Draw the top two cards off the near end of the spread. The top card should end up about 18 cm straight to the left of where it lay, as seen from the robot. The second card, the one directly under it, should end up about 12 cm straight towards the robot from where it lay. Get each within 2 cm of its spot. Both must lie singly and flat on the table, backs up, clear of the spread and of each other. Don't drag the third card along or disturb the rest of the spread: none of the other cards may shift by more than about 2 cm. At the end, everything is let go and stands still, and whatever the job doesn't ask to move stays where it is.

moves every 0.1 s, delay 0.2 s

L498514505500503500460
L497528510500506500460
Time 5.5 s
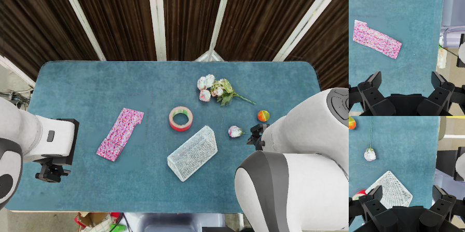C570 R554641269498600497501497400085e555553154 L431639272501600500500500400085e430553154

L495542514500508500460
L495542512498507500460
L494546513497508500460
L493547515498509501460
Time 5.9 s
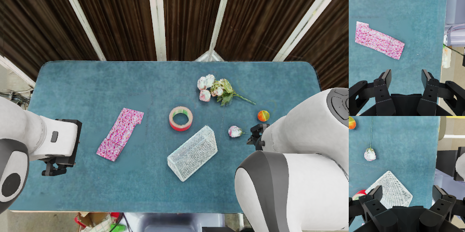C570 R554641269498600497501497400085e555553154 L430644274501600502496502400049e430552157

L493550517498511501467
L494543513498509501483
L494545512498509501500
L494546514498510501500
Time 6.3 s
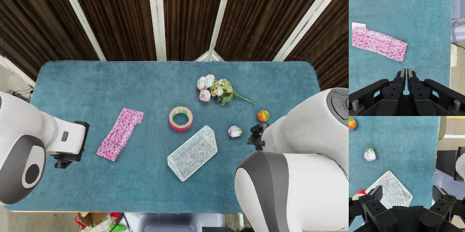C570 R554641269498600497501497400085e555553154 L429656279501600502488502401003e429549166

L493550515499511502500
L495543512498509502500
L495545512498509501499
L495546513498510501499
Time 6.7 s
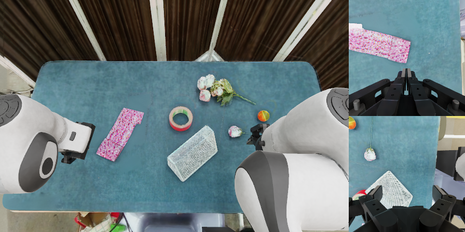C570 R554641269498600497501497400085e555553154 L427669283501600502479502402002e429546180

L494548516499510501499
L494542514498509501499
L495539513498508501499
L496534513498507501499
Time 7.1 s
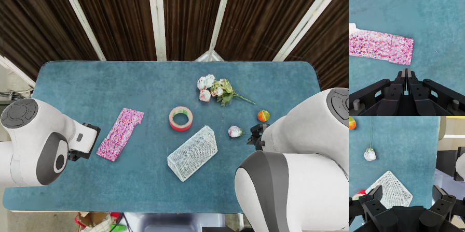C570 R554641269498600497501497400085e555553154 L426679286501600502472502404002e428546191

L497530513499507501499
L498527512499506501499
L498523510499505501499
L498520508498504500499
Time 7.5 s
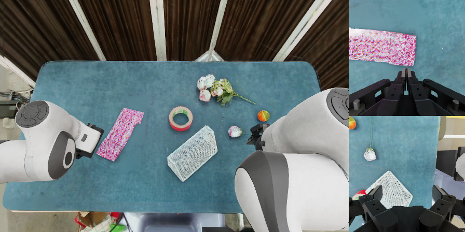C570 R554641269498600497501497400085e555553154 L425687289500600501466501406002e428547202

L498518507499504500499
L498516507499503500499
L499516507499503500499
L499516506499503500499
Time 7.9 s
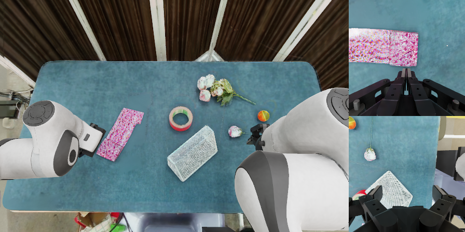C570 R554641269498600497501497400085e555553154 L424691291500600501463501407002e428548208

L500514506
L500512505
L500510504
L500508503
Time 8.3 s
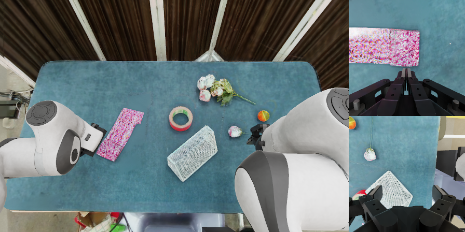C570 R554641269498600497501497400085e555553154 L424694292500600501461500408002e428548211

L501507502
L501507502
L501506502
L501505502
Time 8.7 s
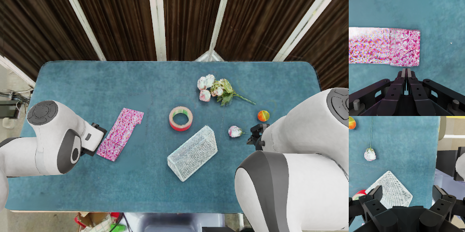C570 R554641269498600497501497400085e555553154 L424695292499600500461500408002e428549212

L501503501
hold
hold
hold
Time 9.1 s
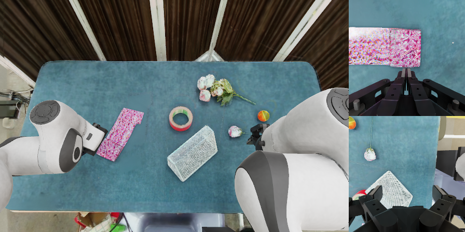C570 R554641269498600497501497400085e555553154 L424696293500600500460500408002e429549214

hold
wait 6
L513504498
L527511497
L538516495
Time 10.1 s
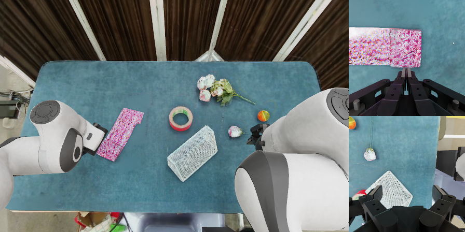C570 R554641269498600497501497400085e555553154 L424696293500600500460500408002e429550215

L536518494
L532522493
L524524494
L520523495
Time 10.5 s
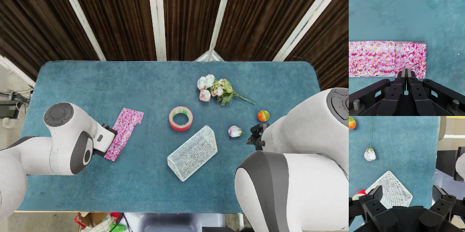C570 R554641269498600497501497400085e555553154 L433698292500600501458501409002e431550216

L517522496
L515519496
L514516497
L511512498
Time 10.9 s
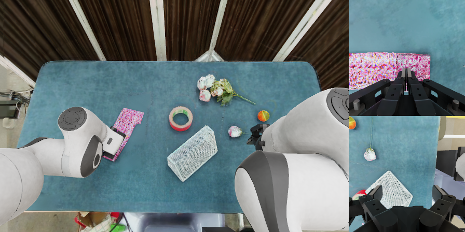C570 R554641269498600497501497400085e555553154 L438703291500600500458500409002e433552220

L509512499
L507513499
L506515500
L506516499
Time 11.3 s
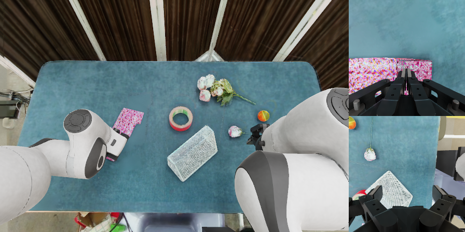C570 R554641269498600497501497400085e555553154 L440706291500600500458500409002e434553223

L506514500
L506511500
L506508501
L506506501
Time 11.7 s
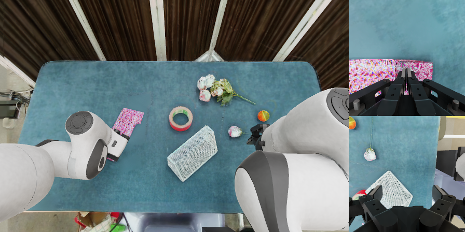C570 R554641269498600497501497400085e555553154 L440708290500600500458500409002e434554225

L506506502
L506506502
L505505501
L503505501
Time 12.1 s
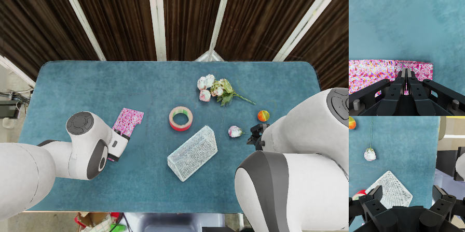C570 R554641269498600497501497400085e555553154 L440709290500600500459500409002e434554225

L500503501
L499502500
L498502499
L498502499
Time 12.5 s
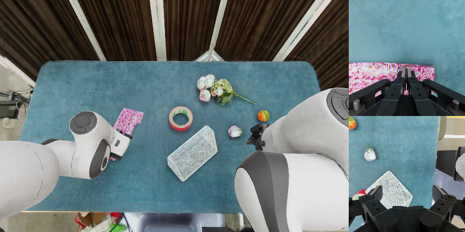C570 R554641269498600497501497400085e555553154 L442709291500600500460500408002e435555226

L498502499
L498502499
L498502498
L499502498
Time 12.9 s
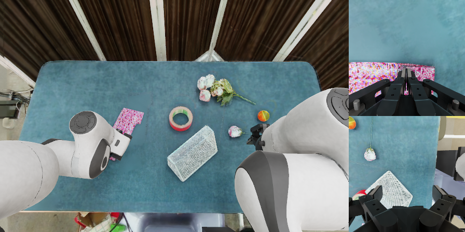C570 R554641269498600497501497400085e555553154 L442709291500600500461500408002e434555226

L499502498
L499502498
L492500500
L485499502
L473499504
L463499506
L457499507
L454499507
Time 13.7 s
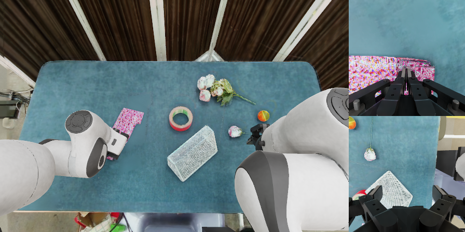C570 R554641269498600497501497400085e555553154 L438709292500600501462501407002e433555227

L455500505
L456500503
L460498501
L464497499
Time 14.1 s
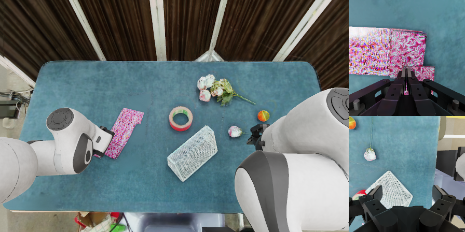C570 R554641269498600497501497400085e555553154 L423709294500600501462501408002e428555228

L471499498
L478499499
L483498501
L486498502
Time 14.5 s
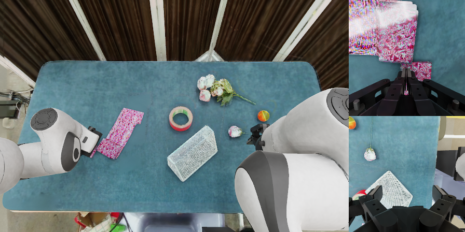C570 R554641269498600497501497400085e555553154 L414711294499600500462500408002e425556229

L484499500
L482500499
L477501497
L472501495
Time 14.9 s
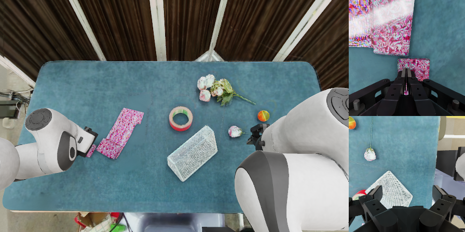C570 R554641269498600497501497400085e555553154 L409711294500600500462500408002e423557230

L469501493
L468501492
L469501491
L473501491
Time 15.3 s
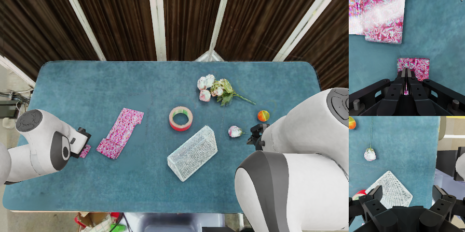C570 R554641269498600497501497400085e555553154 L403711293500600500462500408002e421557229

L477501492
L484501494
L486501494
L487501494
